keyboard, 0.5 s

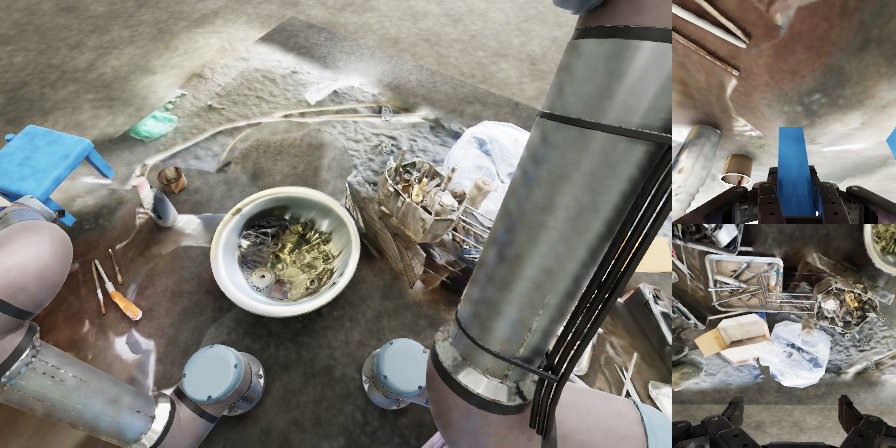R 410 253 381, 27 87 41, -83 0 56, 88. L -805 801 527, 22 69 69, -95 0 30, 31. Camera 974, 1 85 52, 100 -1 0

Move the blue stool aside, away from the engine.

L> x30
